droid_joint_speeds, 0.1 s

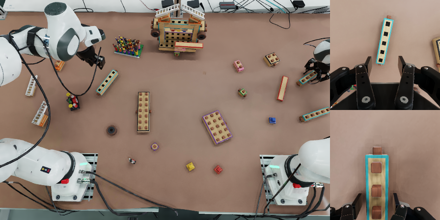R joints -19 30 -6 -120 6 150 27, 519 -768 14, -1 -1 -100, -83 -55 1, 56. L joints -17 -7 4 -139 -2 134 7, 463 401 209, 2 -4 -100, -34 -94 3, 49. Camera -49 58 1044, 33 1 -95, 1 -100 -1

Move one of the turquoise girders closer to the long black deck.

[-0.01, -0.01, 0.00, -0.01, -0.01, 0.00, 0.00, 0.37, 0.00, 0.00, 0.00, 0.00, 0.00, 0.00, 0.00, 0.44]
